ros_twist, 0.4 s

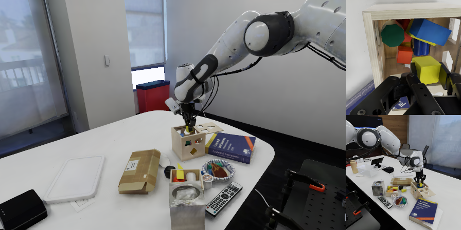R 717 -267 151, 4 -16 -99, 85 -51 12, 35. Camera 158 544 616, 59 -72 -37, -78 -63 -3

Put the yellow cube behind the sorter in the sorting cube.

twist: {linear: {x: -0.008, y: -0.005, z: -0.011}, angular: {x: 0.01, y: 0.02, z: -0.02}}
gripper: {position: 0.000}
